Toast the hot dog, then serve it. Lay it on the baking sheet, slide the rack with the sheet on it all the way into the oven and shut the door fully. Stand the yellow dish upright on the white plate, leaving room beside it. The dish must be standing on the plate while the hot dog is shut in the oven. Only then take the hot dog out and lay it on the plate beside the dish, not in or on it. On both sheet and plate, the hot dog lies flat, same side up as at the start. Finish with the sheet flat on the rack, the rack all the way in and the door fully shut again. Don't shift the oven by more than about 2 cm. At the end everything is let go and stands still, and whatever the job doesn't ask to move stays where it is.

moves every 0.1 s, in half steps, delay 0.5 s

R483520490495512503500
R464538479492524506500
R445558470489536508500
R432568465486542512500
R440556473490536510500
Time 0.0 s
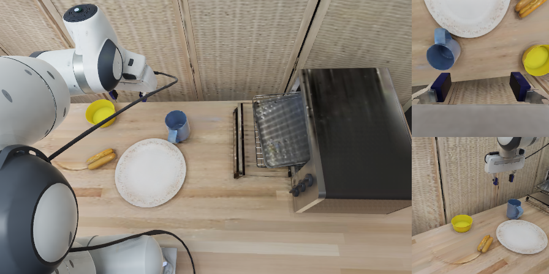C563 R433667368501600502599499485080e438561259

R441556475490538510500
R440556476491540511500
R447546480492534510500
R445552477491536508500
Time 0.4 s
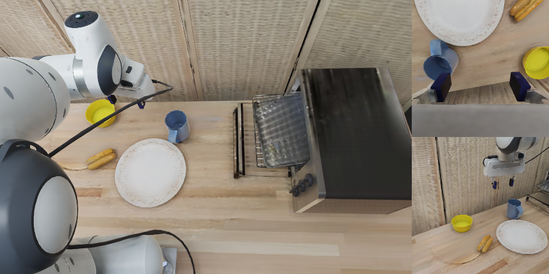C563 R428674363498600496596501472080e437561261

R440556473490542510500
R448548478491536508500
R444552476491538508500
R440556473490540510500
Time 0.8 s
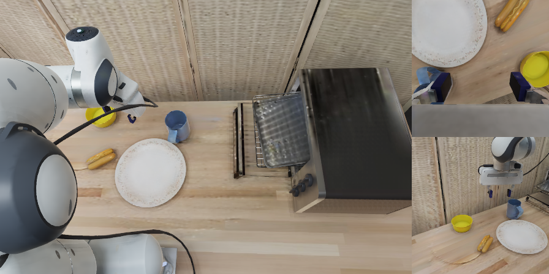C563 R420682359493599491590503456080e436562266

R448548478491534508500
R446554474491536508500
R443558474490540507500
R450548477492536506500
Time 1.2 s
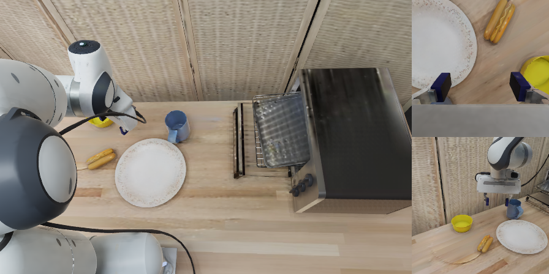C563 R413690355487598487581503441080e435563270

R448552475492534506500
R451550478492534506500
R454548479492532506500
R461540483493528505500
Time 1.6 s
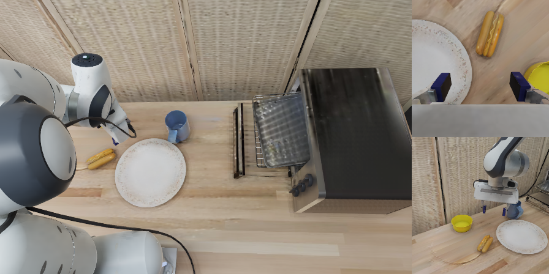C563 R406697351479597484569503428080e433564275

R469536487497520502500
R477532492498514501500
R481528494500510500500
R482526495500510500500
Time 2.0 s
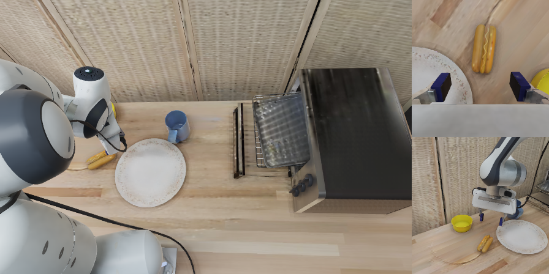C563 R399705347474595483557501418080e430566280

R483522497501508502500
R483520497501506502500
R484520499
R483520500501504502500
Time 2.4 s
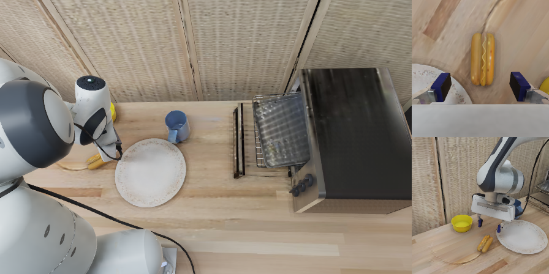C563 R396710345471594482551500414080e428567284

R487514502
R488510504
R490504507
R489502508
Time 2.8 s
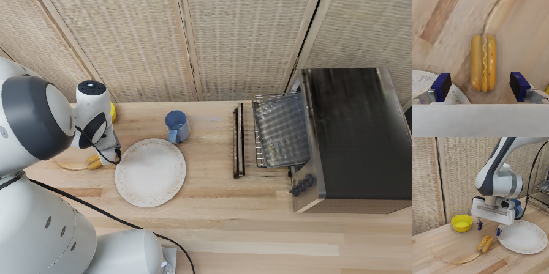C563 R395713344471594482549499413080e428569287

R489502508
R489502508
R490502507
R493502505
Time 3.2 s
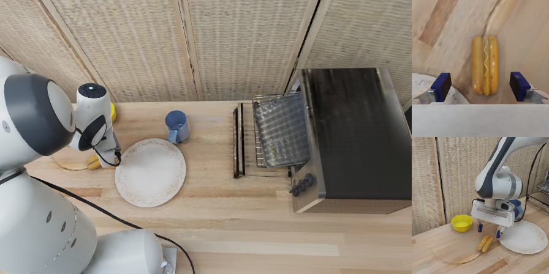C563 R394715343471594482548498412080e427569288

R497502502
hold
hold
hold
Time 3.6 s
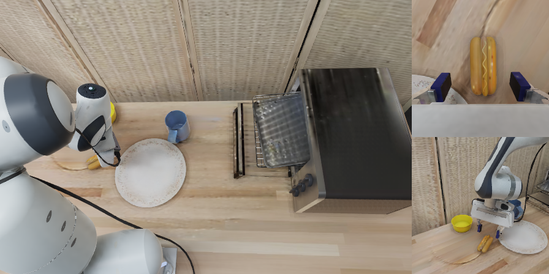C563 R393715344470594483547499412080e427569288

hold
hold
R493520497
R489536495
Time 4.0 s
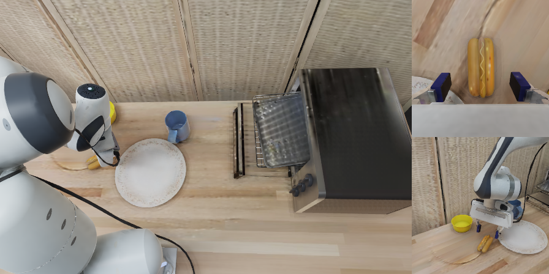C563 R393715344470594483548500412080e426570289

R488540494
R487544495
R489540498
R488534501
R490530500
R493522500
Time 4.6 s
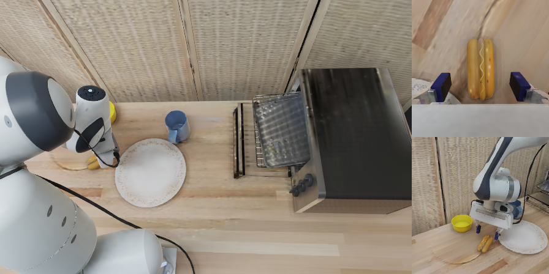C563 R392718343470594484547500412080e426571291

R493518500
R493516500
R492516498
R493518497
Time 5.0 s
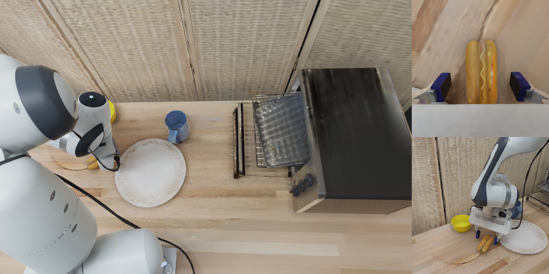C563 R390723343470594483547500412080e424574296

R496514498500500500495
R498508501500500500495
R499504503500500500490
R499500503500500500490
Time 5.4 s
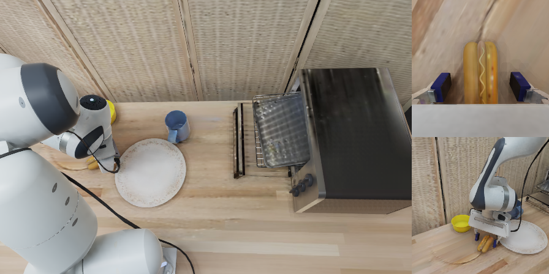C563 R389726343470594483547500412080e423576298

R499498503500500500490
R500498500500500500490
R500498500500500500490
R500498500500500500490
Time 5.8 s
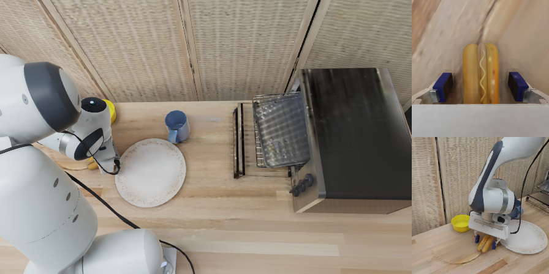C563 R389728342470594483547499412072e423577300

R500498500500500500490
R500498500500500500490
R500498500500500500490
R502498499500500500490
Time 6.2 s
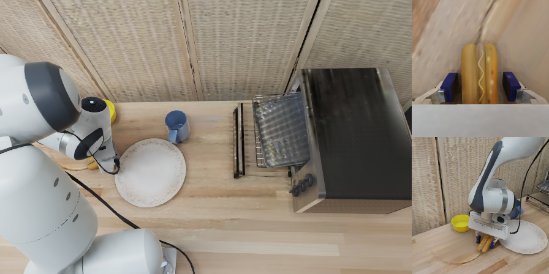C563 R389728342470594483547500412057e423577300

R502500499500500500495
R502500499500500500495
R502500499500500500495
R502500499500500500505
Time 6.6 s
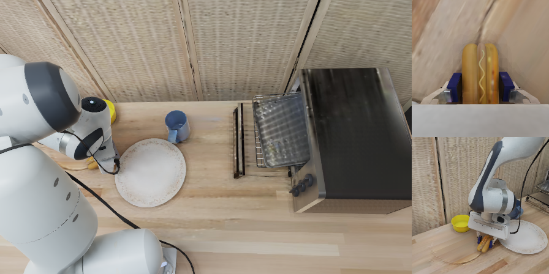C563 R389728342470594483547500412047e423577300

hold
hold
R502472499
R502444499
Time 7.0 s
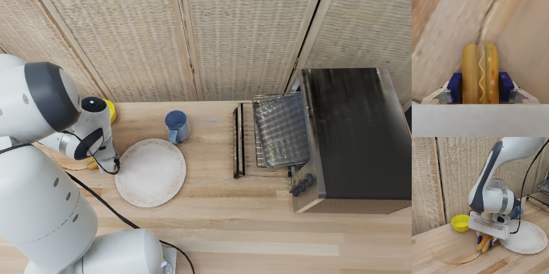C563 R389728342470594483547500412047e423576299

R514414500500486500500
R529386497497474499500
R563394493496468498500
R589412487495468496500
R605436483495468496500
R583460479496476498500
R582468482496474498500
R585468482495468496500
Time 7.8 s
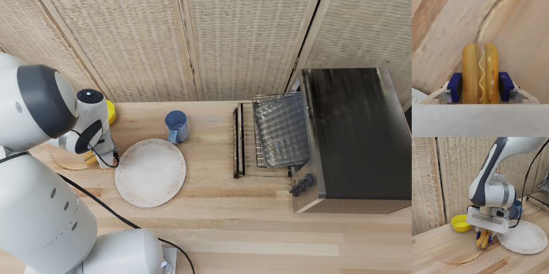C563 R390718345471594481557501418047e425573294

R592464485493464497500
R600458489494462499500
R603452494494460499500
R594454495496464498500
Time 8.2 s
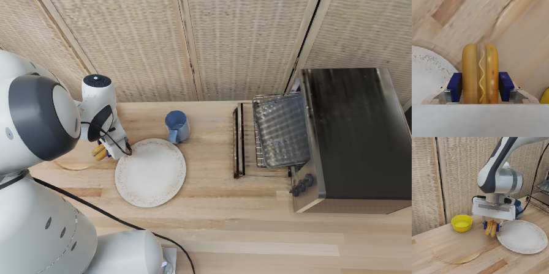C563 R402712346474594477567500426047e430568287

R594454498496462498500
R595454497496460498500
R585458497494464499500
R590458496494462499500
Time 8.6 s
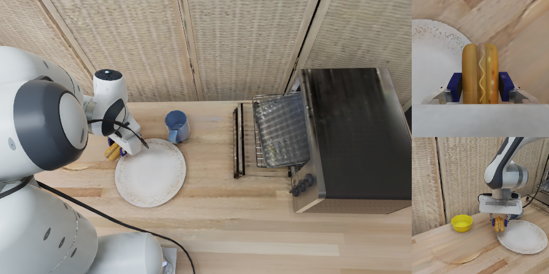C563 R415709345480594471580498440047e433567285

R595456497493460497500
R584460498495464496500
R588458497495464496500
R593456497495460496500
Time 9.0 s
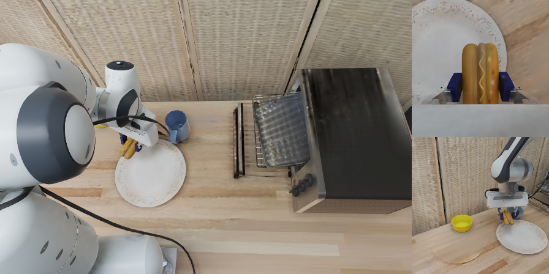C563 R428705345486593467590498456047e436566283

R581460495495464496500
R587458496495462496500
R594456495495460496500
R581460495495466496500
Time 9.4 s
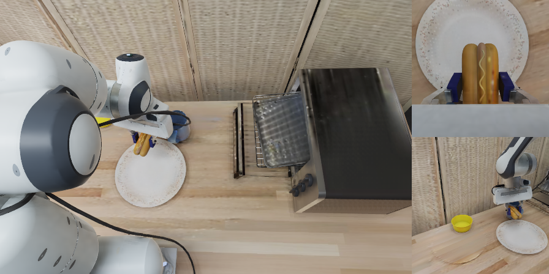C563 R439702346492593464597498474047e439566282

R587458496495464496500
R593456494494460495500
R580458493494466495500
R586456494494464495500
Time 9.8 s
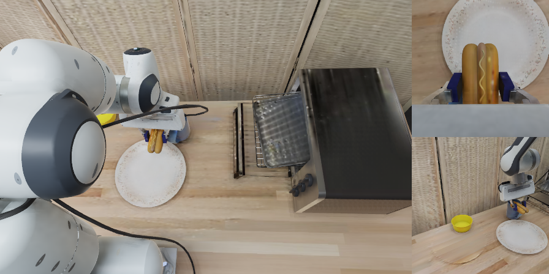C563 R450699347500593463600497494047e440566281

R593454494494460495500
R580458493495466496500
R588458493495464496500
R593456494494460495500
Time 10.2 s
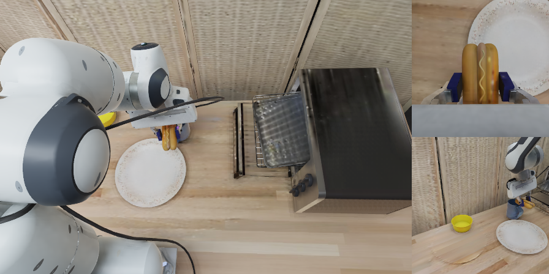C563 R462696348508592463599497513047e442565280

R580460493494466495500
R586458494495466496500
R591456495495462496500
R583460496497466495500
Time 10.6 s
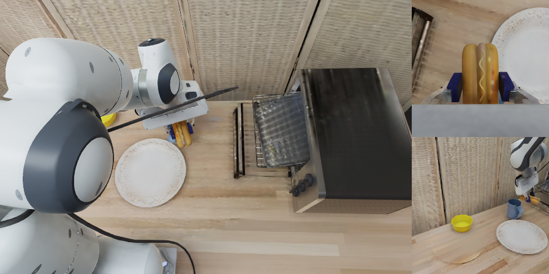C563 R472693349514592464595497531047e444565279

R588458497498464494500
R594458498498460494500
R584462498499466496500
R588460497499464496500
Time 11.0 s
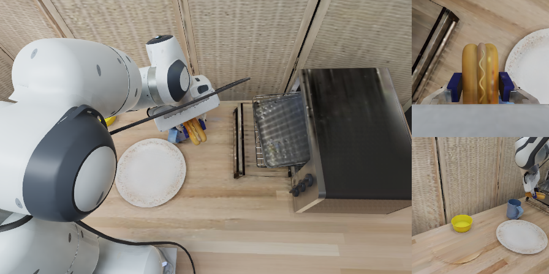C563 R483690349521591465587498549047e445565278

R595460497498462497500
R585462497498466494500
R591460498498464494500
R597458499498462494500
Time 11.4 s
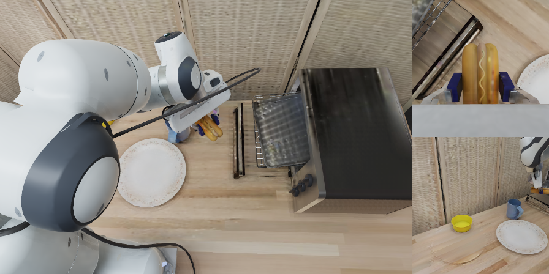C563 R495686350528591469577498564047e447565277

R591460498497464495500
R595458497497464495500
R598458498497464495500
R597462499497466495500
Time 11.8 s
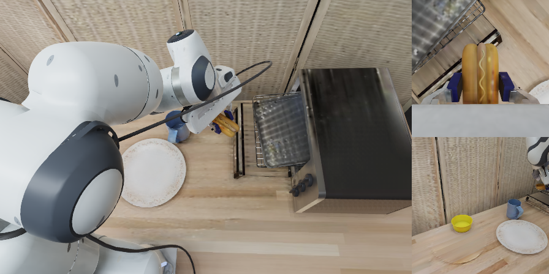C563 R506683351533591474564499577047e448565276

R602464500497464495500
R606468502495462493500
R600474501495464493500
R602492503495460493500
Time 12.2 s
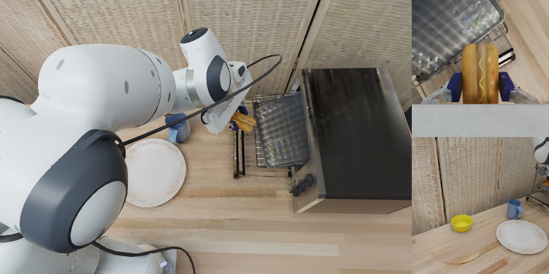C563 R518679352537591480548499587047e450565275

R604508506494454492500
R591540505493450493500
R577564502493448493500
R554586501491456494500
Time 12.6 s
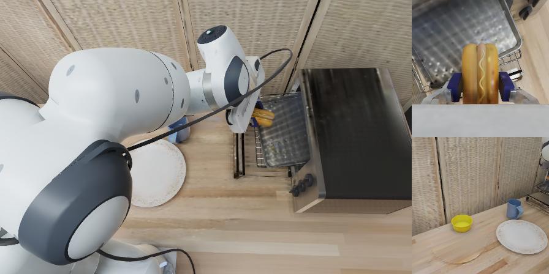C563 R531674352540591488531499595047e453565275

R539590500491466494500
R525582497494474495500
R519554496495484496500
R521540495497490495500
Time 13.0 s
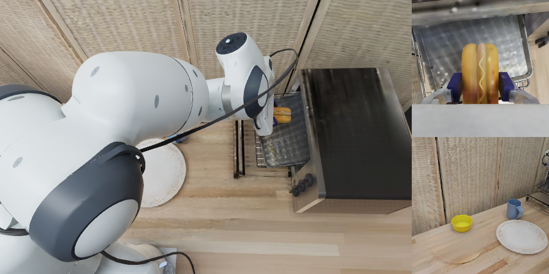C563 R542677353543590498507499600047e457567278

R523528494497494495500
R524526493497496495500
R525524495497498495500
R524518496498498494500
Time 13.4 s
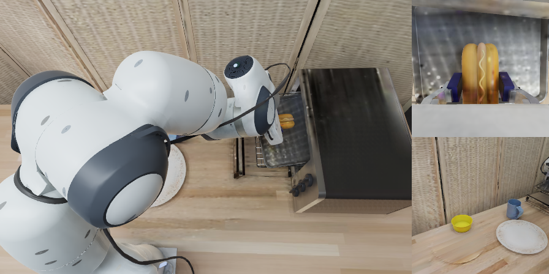C563 R545690354543590503492501600047e461571286

R524516496498498494500
R522516497498500494500
R522514497
R520516498498502494500
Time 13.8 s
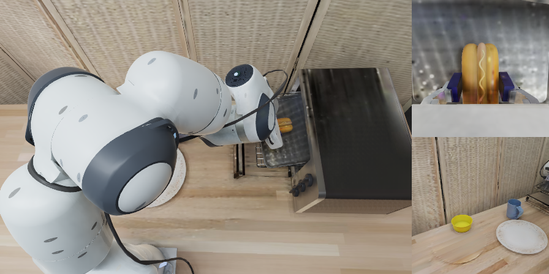C563 R545695353543590503490501599047e463573289

R520518498498502494500
R518514497499502496500
R518510497501502494500
R518504497501504494500
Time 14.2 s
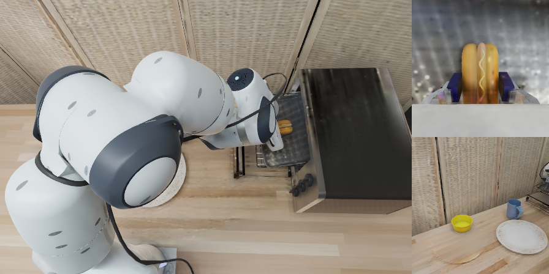C563 R546697353543590504488502599047e464574291

R518502497499504496500
R517502496498504494500
R517502496498502494500
R515502497
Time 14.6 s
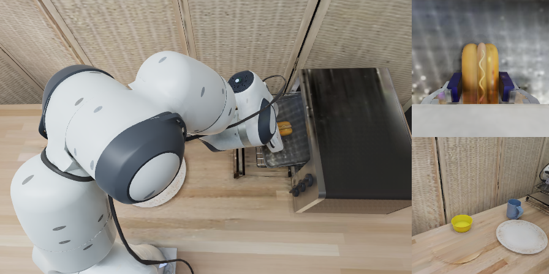C563 R546700353543590504488502599047e465575292

R509502499
R503502501
hold
hold
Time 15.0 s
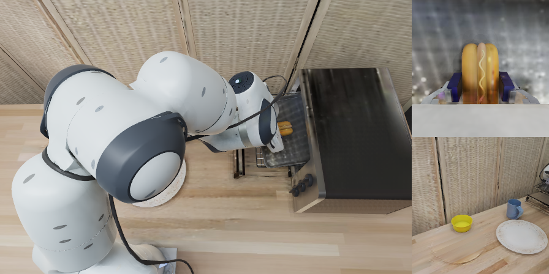C563 R547700353544590504488502599047e465576292

hold
hold
hold
hold
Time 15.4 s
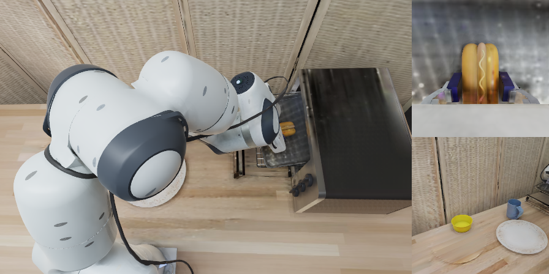C563 R548699353546589503489502599047e465576293

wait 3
R498502501501500502518
R498502501501500502518
R498500501501500502510
R499494503
R499494503
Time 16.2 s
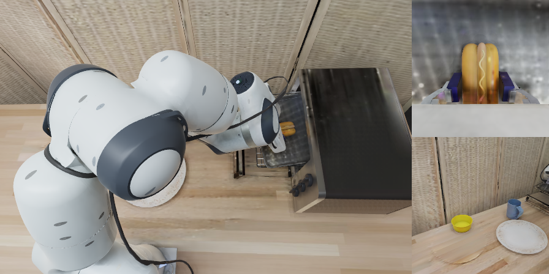C563 R548699353546589503489502599047e465576293

R499494503
R491472501501502502506
R482450498501502502506
R456442499502506503508
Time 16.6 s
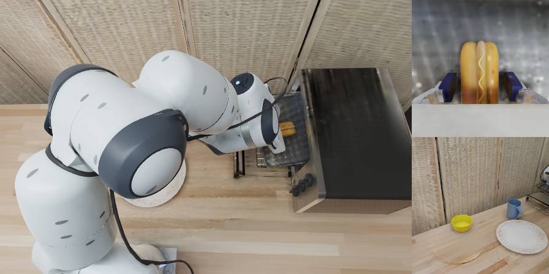C563 R548700353545589503489503599064e465577293

R429436496499510506506
R422446489500510507500
R403464487500514510500
R395482485499516513500
R386496487497518514500
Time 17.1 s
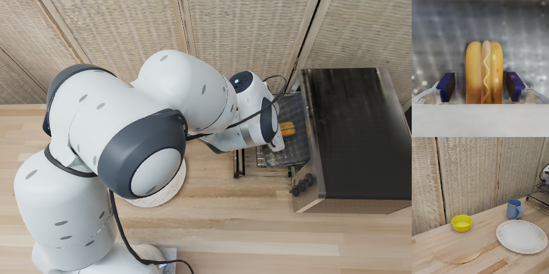C563 R547698355546589504488502599072e464575292

R408496486498516511500
R418516491498514511500
R429532496500514510500
R442534494498512508500
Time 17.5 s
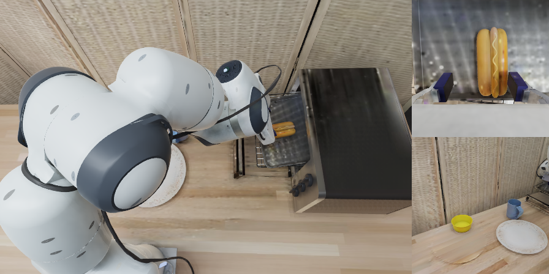C563 R537693357544590503493500600075e460572288

R463546499497510507500
R482552503496506505500
R493556505497504502500
R501546509
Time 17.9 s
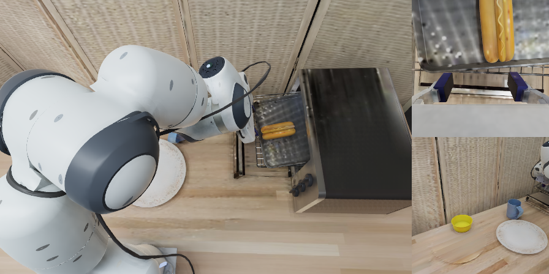C563 R525696359540592501499499600075e457571288

R504540512
R505532514
R506526513
R505524511
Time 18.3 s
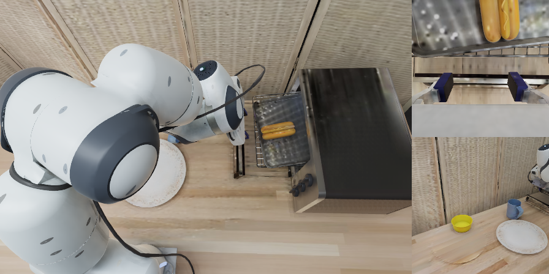C563 R521702359538593499502500600075e457572291

R504522509
R504520509
R503520508
R505516507
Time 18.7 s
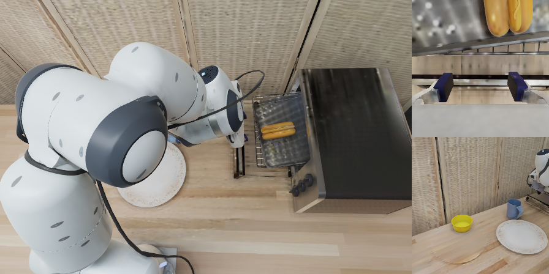C563 R521708360537593499503501600075e458575295

R503512505
R502506503
R502502503
hold
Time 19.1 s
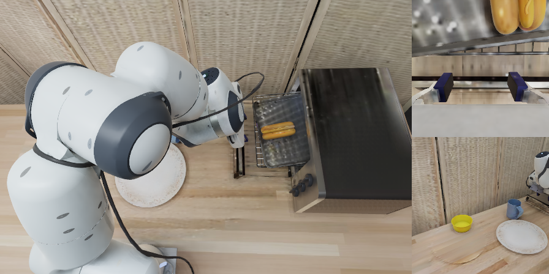C563 R521711361537593498503501600075e459577298

hold
hold
hold
R503500498
